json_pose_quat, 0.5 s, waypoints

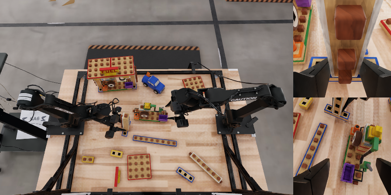R 5 -92 221, 3 66 -75, 98 13 16, 56. L -30 144 73, -19 -80 -57, -98 19 6, 31. Camera -296 6 1050, 42 1 -91, 0 -100 -1
{"right": {"position": [0.005, -0.092, 0.221], "rotation": [0.213, -0.596, -0.720, -0.286], "gripper": 0.056}, "left": {"position": [-0.030, 0.144, 0.073], "rotation": [0.373, 0.575, -0.676, 0.271], "gripper": 0.031}}

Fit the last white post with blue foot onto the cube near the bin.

{"right": {"rotation": [0.214, -0.595, -0.720, -0.286]}, "left": {"position": [-0.023, 0.163, 0.066], "rotation": [0.373, 0.577, -0.674, 0.272], "gripper": 0.017}}
